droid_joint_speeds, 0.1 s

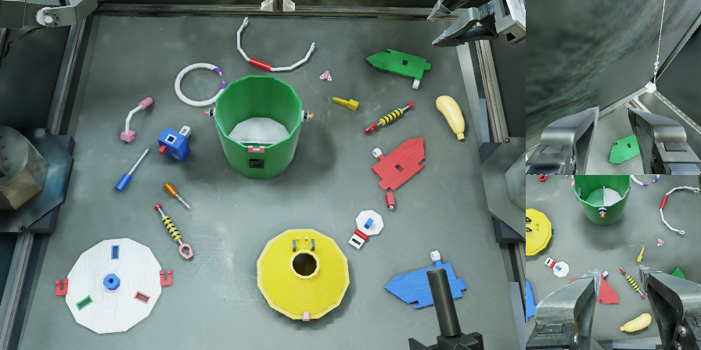R joints -45 -39 28 -152 -71 133, 111 -219 310, 0 64 -77, 100 0 0, 37. L joints 26 29 -15 63 14 -88, 339 -128 240, 60 -72 -34, -65 -69 32, 36. Camera -374 3 836, 44 2 -90, 3 -100 -1

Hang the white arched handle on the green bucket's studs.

[0.00, 0.00, 0.00, 0.00, 0.00, 0.00, 0.43, 0.20, -0.03, 0.15, 0.27, -0.58, 0.41, 0.43]
